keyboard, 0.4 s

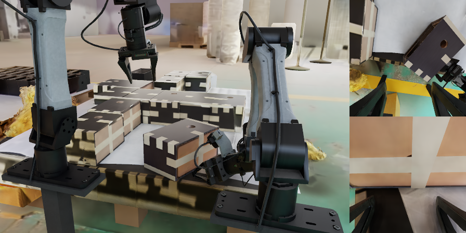R 93 414 803, -68 45 58, 66 4 75, 90. L -96 151 867, 10 98 15, 99 -10 -1, 64. Camera 430, 0 30 95, 100 0 0

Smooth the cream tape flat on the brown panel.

R> a2 r15 s1 i1 L> a13 r15 s16 i7 e11 j2
